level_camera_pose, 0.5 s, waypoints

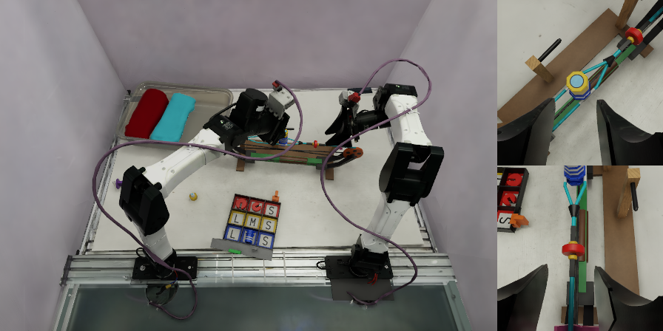R 243 733 535, -92 39 8, 12 9 99, 43. L 78 693 535, 67 50 54, 62 0 -78, 38. Camera 944, -2 86 51, 100 2 0
R561683384408539508512509599043 L520673384567550554562500422038

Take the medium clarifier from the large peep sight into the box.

R561683384408539508512509599044 L525680387568549554562500422038
